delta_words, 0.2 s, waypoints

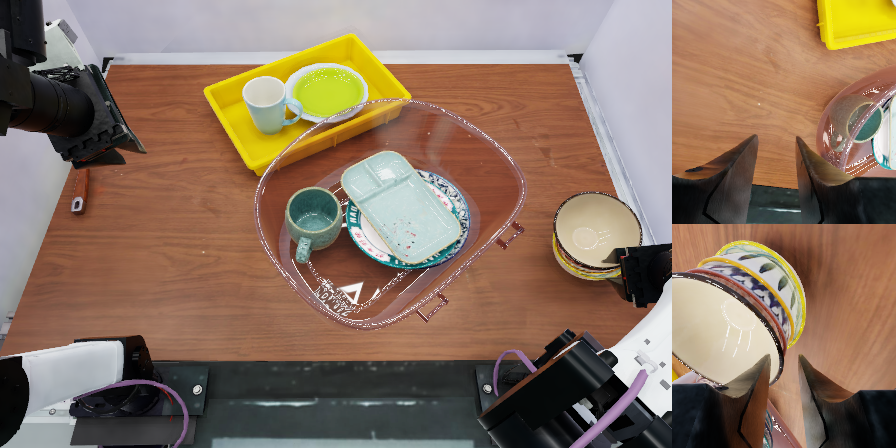R 414 608 274, 25 85 47, 10 45 -88, 21. L -285 459 388, 6 82 57, 91 -28 32, 29. Camera 722, -1 86 51, 100 1 0

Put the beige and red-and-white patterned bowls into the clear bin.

R right 7 down 17 away 14 tipaway 1 cw 3 tipright 1 open 1 L right 0 tipaway 0 close 1
